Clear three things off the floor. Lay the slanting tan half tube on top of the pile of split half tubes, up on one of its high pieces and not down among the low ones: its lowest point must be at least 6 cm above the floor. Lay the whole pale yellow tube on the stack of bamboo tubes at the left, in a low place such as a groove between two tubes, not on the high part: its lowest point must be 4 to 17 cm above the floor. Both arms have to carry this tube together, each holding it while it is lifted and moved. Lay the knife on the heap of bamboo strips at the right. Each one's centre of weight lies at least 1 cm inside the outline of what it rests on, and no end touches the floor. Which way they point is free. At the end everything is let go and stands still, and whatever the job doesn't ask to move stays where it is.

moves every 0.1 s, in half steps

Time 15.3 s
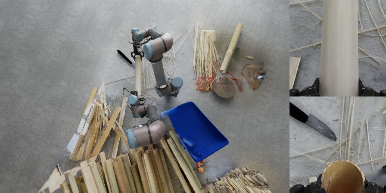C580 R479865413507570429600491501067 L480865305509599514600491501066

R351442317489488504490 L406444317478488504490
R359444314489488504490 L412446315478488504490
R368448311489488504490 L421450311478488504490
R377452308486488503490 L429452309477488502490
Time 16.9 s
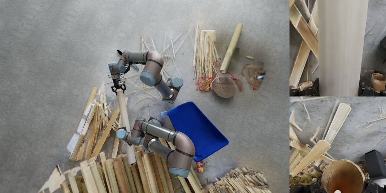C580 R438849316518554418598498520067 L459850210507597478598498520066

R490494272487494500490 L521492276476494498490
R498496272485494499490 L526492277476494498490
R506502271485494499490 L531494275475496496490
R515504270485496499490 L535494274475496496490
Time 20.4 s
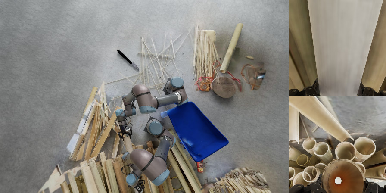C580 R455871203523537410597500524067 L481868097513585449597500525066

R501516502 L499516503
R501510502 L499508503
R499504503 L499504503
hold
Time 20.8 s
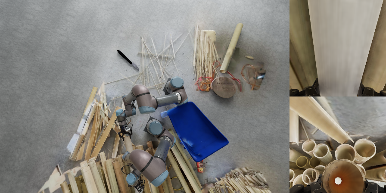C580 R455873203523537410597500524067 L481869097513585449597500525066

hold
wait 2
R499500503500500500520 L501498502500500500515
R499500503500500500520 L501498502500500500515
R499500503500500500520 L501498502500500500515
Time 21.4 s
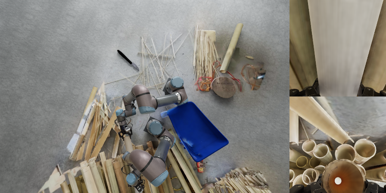C580 R455873203523537410597500524068 L481869097513585449597500525066

R499500503500500500520 L501498502500500500515
R499500503500500500518 L501498502500500500515
hold
hold
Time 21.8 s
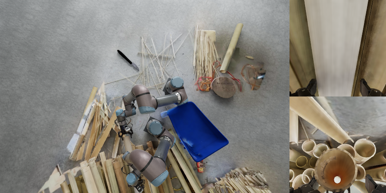C580 R455873203523537410597500524087 L481869098513585449597500525081

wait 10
R497494516 L497486510
R492486532 L496470518
R483472567 L490440537
R476460595 L486416551
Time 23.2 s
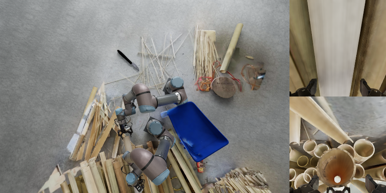C580 R454871207523537410597500524087 L481866100513585449597500525081

R472454624503498501500 L483396565
R472450643508498504500 L482384576
R477452671518494509500 L480388588503500501500
R485456692529490511500 L479396596504500501500
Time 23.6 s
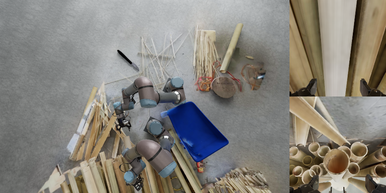C580 R450865223523541412597500525087 L478853108513585449597500525081

R494460712539486516500 L476414608511500502500
R500464725549484519500 L475432617516500503500
R504468734554482521500 L472452626521500505500
R506468740559482524500 L471468635525500506500
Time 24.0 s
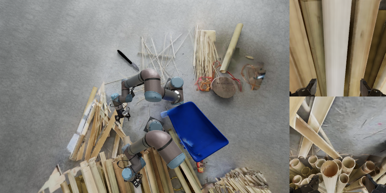C580 R449861249524559422595503531087 L475844122512588454597500525081

R505470744559482524500 L469480642528500507500
R505470744559480524500 L469486647530500506500
R503474745557480523500 L469490648530500506500
R503478745557480523500 L468492651530500508500
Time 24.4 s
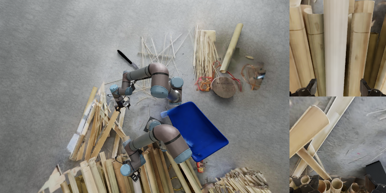C580 R449858275522576439592504538087 L471842137509593464597500525081

R501484745552482522500 L468494651530500508500
R501488744550482521500 L468494651530500508500
R501494744545482520500 L468496649530500508500
R498498742543482519500 L465496648530498506500
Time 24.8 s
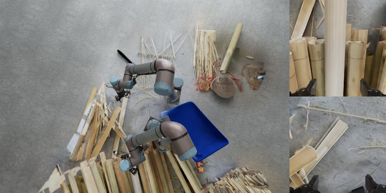C580 R449856304519589459589503546087 L467841155506597476597500525081

R498504742538482518500 L462502645530496506500
R496510743536484517500 L459506642528494507500
R496518741531484515495 L455514637528492507500
R496522741528484513495 L452518634526488508500
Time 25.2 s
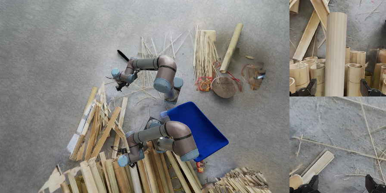C580 R448857337513596476584502554087 L461841174503599489596500527081

R495530739524484513493 L449524626524486507500
R495538739519482512490 L446530619522484507500
R494544737517482511494 L442534612520482508500
R492546738514482510495 L440540606517480507500
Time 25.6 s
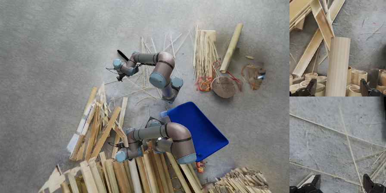C580 R447860362509598485581501559080 L456844187500600497595501532081

R492548738513484508494 L436546601517478507495
R493550740512484509500 L433550598515476507495
R493550740512484509500 L429556593513474506493
R493550740512484509500 L426560590513472506490
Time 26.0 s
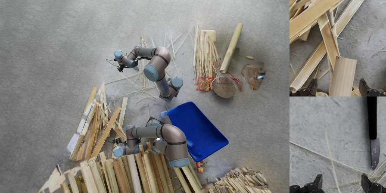C580 R446866395506599492576501565074 L446850200497600504591501542077

R492550738512484509495 L423566589513470506493
R494550735512484509500 L422568585511468507500
R493548715512484509495 L422570585510466505495
R494544695509486507490 L421572583510466505500
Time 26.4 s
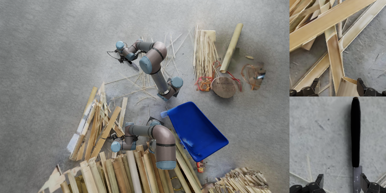C580 R444872422502600497571501570070 L437858210493599508584501554071

R496536656508488506500 L421572583510466505500
R497530624506492504500 L420572581510466505500
R499520583503494503500 L432562571510472505500
R499514551 L439552562508476506500
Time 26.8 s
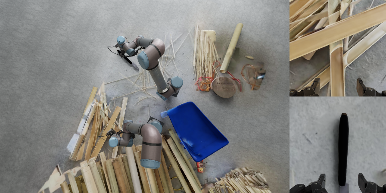C580 R444875437500600499569500573064 L429866219490599511577501564070

R499508528 L458536542506484504500
R501506515 L474522528503490503500
R500504506 L484512516503494501500
R499504503 L493506509
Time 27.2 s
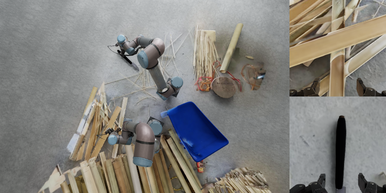C580 R444876441500600500568500573064 L424870224488598512572500569070

R499504503 L495502504
hold
hold
hold
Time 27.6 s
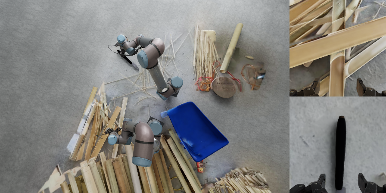C580 R444876441500600500568500573064 L423870224488598513572500569070

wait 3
R499516498 L499516503
R499532498 L497530503
R498564501 L493560509
R496592501 L489586512
R496614501 L488602515
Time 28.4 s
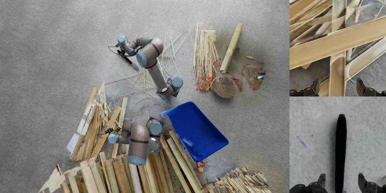C580 R444883441500600500568500573064 L422876225488598513572500569070

R494628502 L486610515
R496626499 L486612515
R496620501 L486610515
R496604499 L488602515
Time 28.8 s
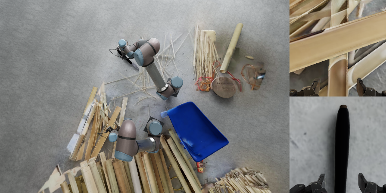C580 R443898442500600499568500573064 L420889227488598513572500569070

R497588499 L489592512
R497572499 L493580509
R500560500 L493568509
R500542500502502499488 L494560506
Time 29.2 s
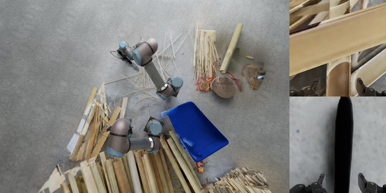C580 R443906442500600499568500573064 L419899228488598513572500569070

R500528500502502499488 L494552506
R500514500500502500474 L498538505500500500492
R498506501500500500474 L499526503500500500492
R498500501500500500473 L499514503500500500481
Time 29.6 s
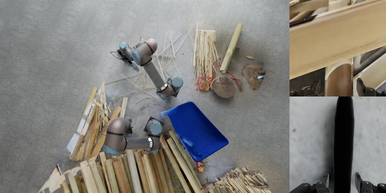C580 R443910442500600500569500573052 L419904229488598513572500569070

R498496501500500500475 L500506500500500500481
R500494500500500500460 L500500500500500500476
R499492498500500500461 L500498500500500500481
R499492498500500500466 L500496500500500500460
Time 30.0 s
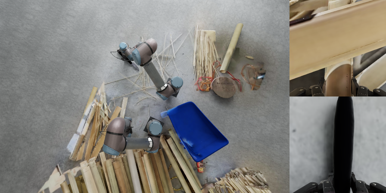C580 R443910442500600500569500573034 L418905229488598513572500569050

R499492498500500500466 L500496500500500500460
R500492500500500500466 L500496500500500500460
R498494501 L500496500500500500460
R500494500 L500496500500500500460
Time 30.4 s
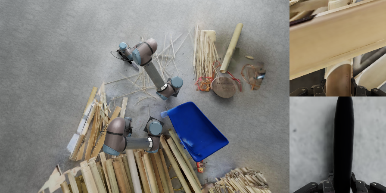C580 R443909442500600500569500573034 L418905229488598513572500569046

R500496500 L500498500500500500460
hold
hold
hold
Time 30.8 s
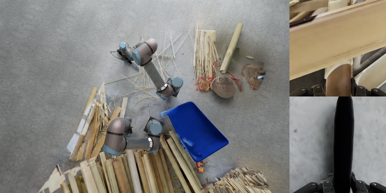C580 R443909442500600500569500573034 L418904229488598513572500569046

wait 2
R500482500 L510498511500506500490
R500464500 L519494525500512500490
R500422500 L536494547500524500490
R500388500 L546494564501532502490
R511370502 L556494580501536502490
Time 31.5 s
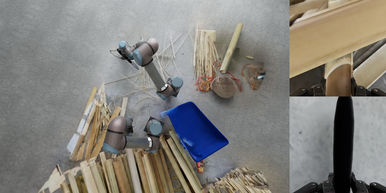C580 R443901442500600500569500573034 L422904233489598514577500563046

R524362502500502500490 L559496590501536502490
R553378507500506500490 L567496608501532502490
R580396510500510500490 L573498625503530501490
R627424517500514500490 L579498640502524499490
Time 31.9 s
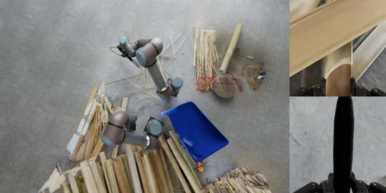C580 R448886442500600500570500571034 L430903246490598516585500552046

R664444521500520500490 L582496649502522499490
R698460526500522500490 L585496659502516499490
R719468527500526500490 L587494662501512502490
R733474529500526500490 L584492661501508502490
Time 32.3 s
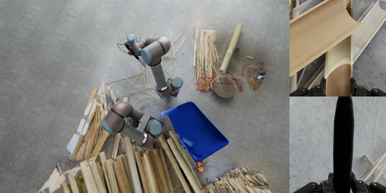C580 R470880445500600500576500565034 L439903265491598518589500545046

R739476528500528500490 L583492659
R741478528500528500490 L570486634
R740478526500528500490 L559480613
R741480523500528500490 L540454577503500501490
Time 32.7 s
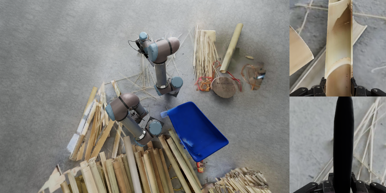C580 R499877449500600499583500556034 L448901282491598518590500544046

R741480521500528500490 L527430552
R742482519500528500490 L514390529
R743484516500528500490 L507360514
R742486513500528500490 L505334507503500501490
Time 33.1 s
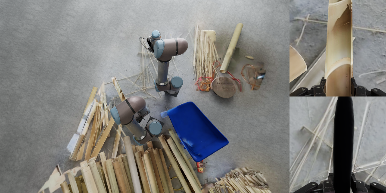C580 R529875452500600499589500545034 L450889287491598519590500544046

R742488508500528500490 L503318501
R743492504500528500490 L498326494503508501490
R742492500502528499490 L493340487503514501490
R742496496502528499490 L481368477503530501490
